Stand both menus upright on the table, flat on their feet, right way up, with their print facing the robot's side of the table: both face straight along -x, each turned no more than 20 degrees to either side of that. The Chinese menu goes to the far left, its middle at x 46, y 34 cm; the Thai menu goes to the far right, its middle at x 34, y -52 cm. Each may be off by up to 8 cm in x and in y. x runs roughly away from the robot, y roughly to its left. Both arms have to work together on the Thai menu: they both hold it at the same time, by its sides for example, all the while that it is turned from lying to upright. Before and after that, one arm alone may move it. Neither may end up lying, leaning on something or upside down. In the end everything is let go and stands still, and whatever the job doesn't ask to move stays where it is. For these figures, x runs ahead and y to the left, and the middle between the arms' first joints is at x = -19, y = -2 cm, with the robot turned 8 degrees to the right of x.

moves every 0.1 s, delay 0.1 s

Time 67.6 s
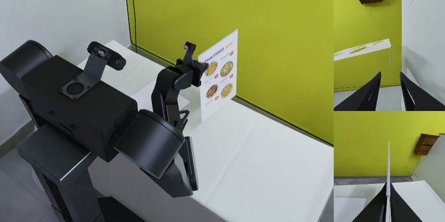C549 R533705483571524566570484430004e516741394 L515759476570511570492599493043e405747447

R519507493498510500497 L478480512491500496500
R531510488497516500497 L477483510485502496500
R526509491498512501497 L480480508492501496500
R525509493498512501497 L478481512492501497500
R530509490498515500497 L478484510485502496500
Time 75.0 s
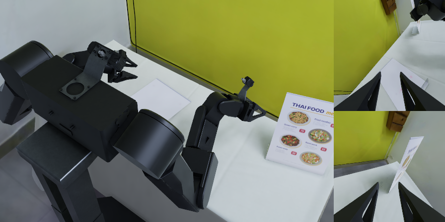C549 R579738459587544523541463417043e524742377 L470725497587545520505531405043e358725463

R479497498500482504500 L486496511492499500500
R479498497499481504500 L487496512493499500500
R478498498500481504500 L487497511492499500500
R479499497500482503500 L487497511492499500500
R476500499499482504500 L486497511492499501500
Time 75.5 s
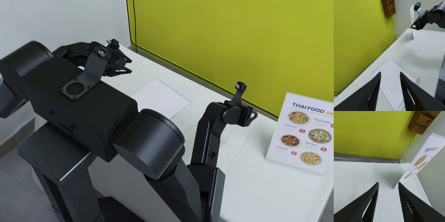C549 R571740458570553548569467436043e530740363 L465721499589544511505516401043e353720465

R475501499499482505500 L487496511492499500500
R474501499500482505500 L487496511493499500500
R474502498499482505500 L487496510492499500500
R472504499499482505500 L486496511492499500500
R472503500499482505500 L486496511492498500500
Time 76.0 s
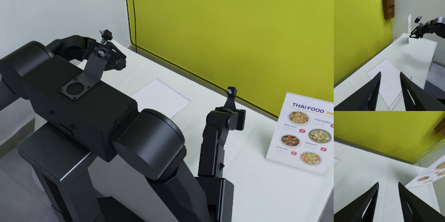C549 R560744458545561565589474462043e535736352 L460717501591542503504499400043e349714467

R469505500499482506500 L487497511492498501500
R469505500499482505500 L487496510492499500500
R466507500499482506500 L487494511492499500500
R464508500499482507500 L486496512492499500500
R463509501499482507500 L487496510492499500500
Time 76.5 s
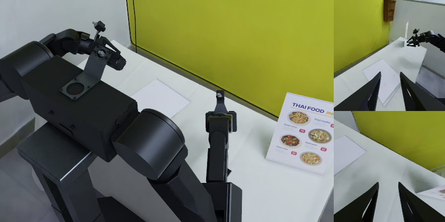C549 R544748459514567573599486494043e540732347 L455712503592538496503483401043e345708468

R462511501498483507500 L487496511491499500500
R462512502498484507500e500501504 L488496510492499500500
R463511504498484507500 L488496512493498500500
R474507504499490505500 L491499509495499501500
R474506506500490504500 L491500508496499501500
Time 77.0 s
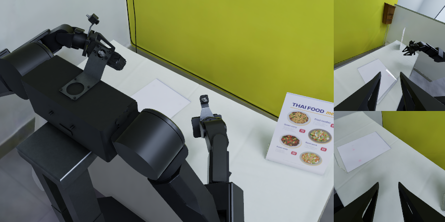C549 R528754458486570570598498521043e541731347 L450709505593535491502470405043e342703469

R466506507500488506500 L491496507495499500500
R466506508500489506500 L491498508496499501500
R465506509500489507500 L494499508497499501500
R463507508500488507500 L495500507
R464507508500489506500 L496500505498499501500
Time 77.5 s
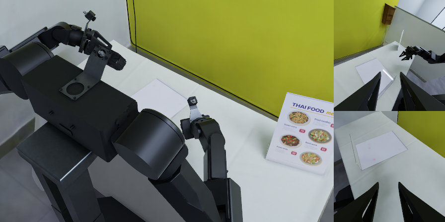C549 R513758460466568565592509539043e541732352 L448707506594533488501463407043e340701469

R462507507500489507500 L496501505
R461507508500487507500 L497502505
R465506508499488507500 L497502505
R467506509499490506500 L498502504
R469506508500490505500 L498502504
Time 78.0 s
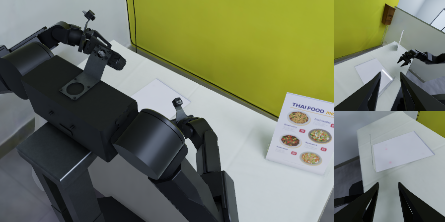C549 R498762461447564555581520555043e540735359 L448707506594533488501462408043e340700469

R469505506500491506500 L498501503
R475504506500493505500 L499501502
R484501505500495502500
R486500505500496502500
R484497505502496502500
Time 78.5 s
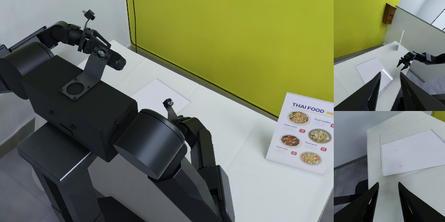C549 R489765462437561549574526563043e538736365 L447707507593533488502462408043e340700469

R484499504501495502500
R484499504501495502500
R487499505501497502500
R487498505501497502500
R486498503501496502500
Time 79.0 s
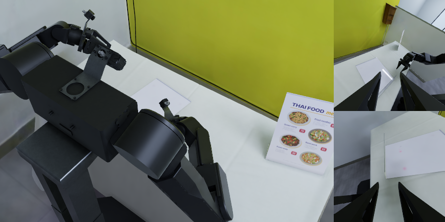C549 R485766463433559545570528566043e537736367 L447707507593533488502462408043e340700469

R488498504501496501500
R491497504
R493496504
R494495503
R494495503
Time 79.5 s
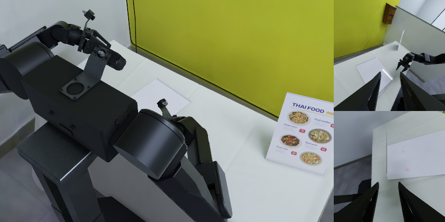C549 R483767463432559544568529567043e537737369 L447708507593534488502462408043e340700469

R494495503
R494495503
R494496503
R496497501
R498498500
hold
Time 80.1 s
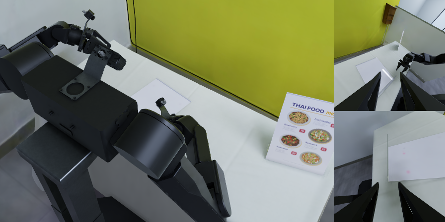C549 R482766464431558544567528568043e536737370 L447708507593534488502462408043e340700469

hold
R494503503
R489507506500501500500
R479515511
R474522513
R473526513
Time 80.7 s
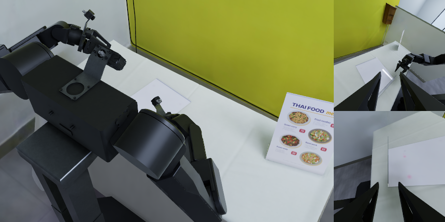C549 R475769468432557545567526569043e532739374 L447708507593534488502462408043e340700469

R475526513
R483522508498501500491
R489517504497501500491
R497510500498501500460
R499507499499500500466
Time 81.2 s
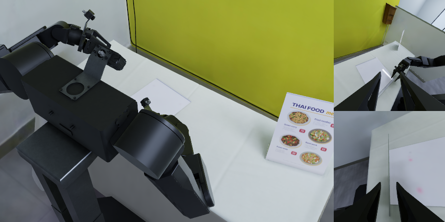C549 R467776473431557545568528568019e526741380 L447708507593534488502462408043e340700469

R500505498499500500481
R500506498
R500506498
R500506498
R503498499501499499498
R505492498503498498498
R511485498509494495498
R516477499514491493498
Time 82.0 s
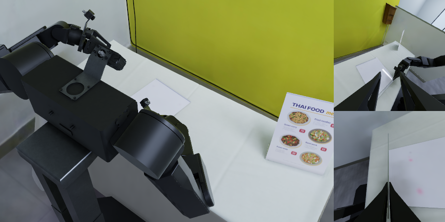C549 R467775471430557544565524572002e528740380 L447708507593534488502462408043e340700469

R521475503517491493498
R521477506519491494498
R520482504518490494498
R519486503518490494498
R518487503518490494498
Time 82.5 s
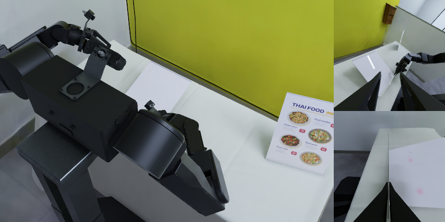C549 R476771471429552547552495585002e537735380 L447708507593534488502462408043e340700469

R520488503517490493498
R520487503517490493498
R519486504518490494498
R517487504518490494498
R517489503517490494498
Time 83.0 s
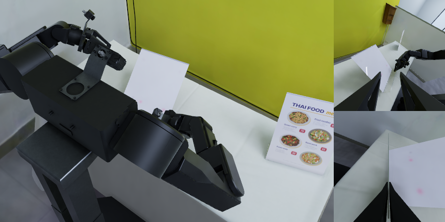C549 R486771471426548547534465588002e546728381 L447708507593534488502462408043e340700469

R517488503517490494498
R518489504517490494498
R519490504517490494498
R519491504516492494498
R514493504510496496498
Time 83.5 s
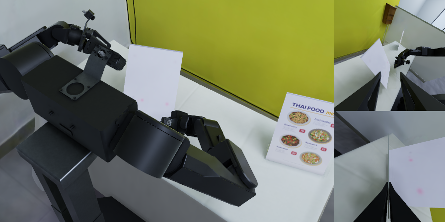C549 R493770471422543546513439578002e553721382 L447708507593534488502462408043e340700469

R512493503509496497498
R511492504510495497498
R511491505509495497498
R511492505509496497498
R513492505508497497498
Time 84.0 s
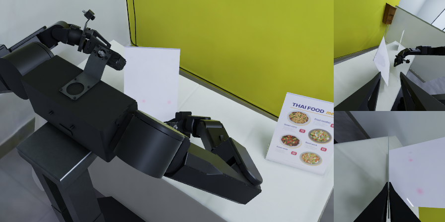C549 R497770472420541545503429571002e555718383 L447708507593534488502462408043e340700469

R512493503508496497498
R512492504509496497498
R508492504506498499498
R506492504
R504492504
